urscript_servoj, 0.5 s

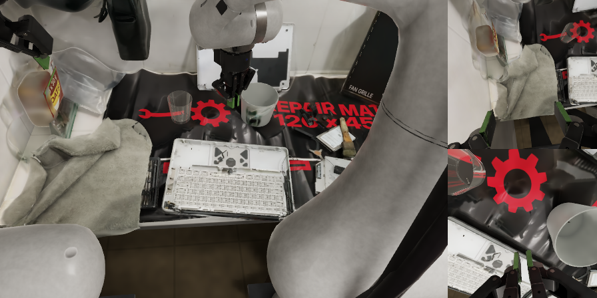R joints 1 13 9 -126 -5 134 -19, 524 -130 122, -8 -4 -100, 56 -83 -1, 12. L joints 4 -62 5 -162 1 125 10, 345 269 371, 43 -1 -90, -2 -100 0, 87. Camera -125 -5 694, 64 -11 -76, -10 -99 6
servoj([0.0186, 0.2268, 0.1620, -2.1974, -0.0812, 2.3406, -0.3394]) # right
rq_move(220) # right
servoj([0.0753, -1.0775, 0.0945, -2.8203, 0.0253, 2.1863, 0.1724]) # left
rq_move(1) # left

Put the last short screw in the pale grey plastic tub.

servoj([0.1132, 0.2696, 0.1789, -2.2471, -0.0916, 2.3807, -0.0462]) # right
rq_move(218) # right
